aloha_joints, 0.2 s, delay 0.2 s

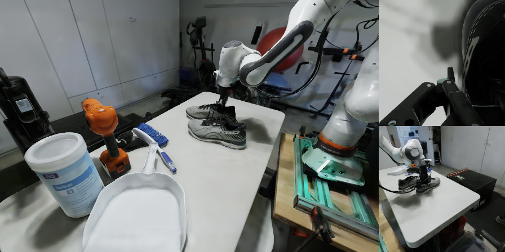R joints -7 3 9 -137 -23 142 17, 507 -22 60, 7 -24 -97, -4 97 -24, 35. Camera 299 748 451, 39 -74 -55, -87 -49 3
[-0.119, 0.047, 0.150, -2.397, -0.407, 2.478, 0.296, 0.40]

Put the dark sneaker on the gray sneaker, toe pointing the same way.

[-0.109, -0.023, 0.163, -2.384, -0.356, 2.400, 0.261, 0.45]
